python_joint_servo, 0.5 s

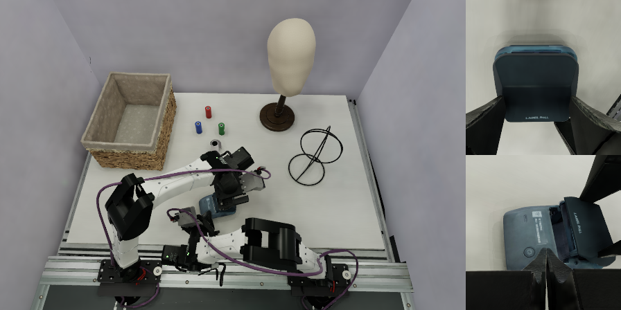R joints 86 124 76 -35 79 55, 184 60 58, 98 -3 -20, 6 -89 45, 0. L joints -52 110 88 -56 7 24, 230 3 76, 4 -23 -97, -97 -23 2, 63. Camera -134 -28 991, 51 1 -86, 2 -100 0
right.servo_j([1.499, 2.161, 1.327, -0.616, 1.372, 0.965])
right.gripper.move(0.000)
left.servo_j([-0.915, 1.920, 1.530, -0.969, 0.119, 0.414])
left.gripper.move(0.063)

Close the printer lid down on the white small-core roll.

right.servo_j([1.491, 2.192, 1.314, -0.605, 1.273, 0.973])
left.servo_j([-0.925, 1.908, 1.576, -0.916, 0.145, 0.384])
left.gripper.move(0.061)
